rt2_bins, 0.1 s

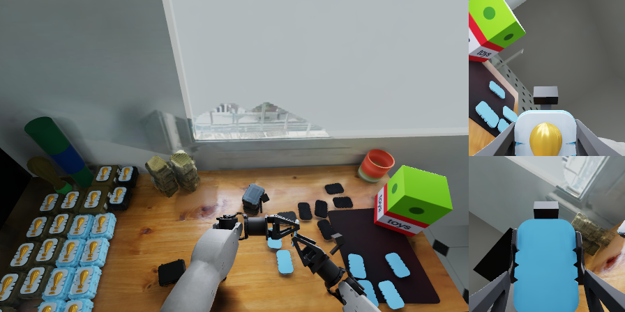R 431 -124 193, 66 69 29, 52 -14 -85, 64. L 462 -124 212, -6 -99 14, -53 15 84, 49. Base. Camera 161 59 901, 65 0 -76, 0 -100 -1

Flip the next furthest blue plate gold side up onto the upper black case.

0 124 122 129 130 126 127 67 127 136 129 132 124 126 234 128 128 128
